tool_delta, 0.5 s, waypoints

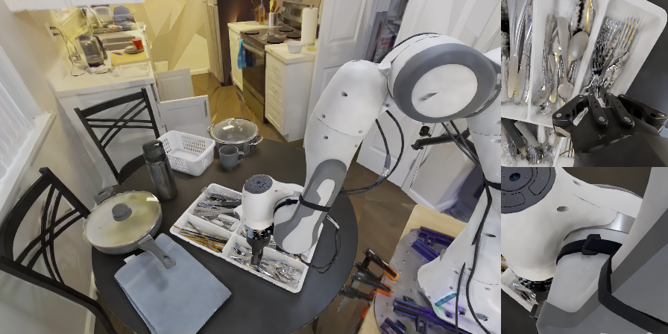R 9 760 435, 0 100 -1, -17 -1 -99, 22. Camera 793, -2 64 77, 100 2 0

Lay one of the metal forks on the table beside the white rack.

R498500502500500500499
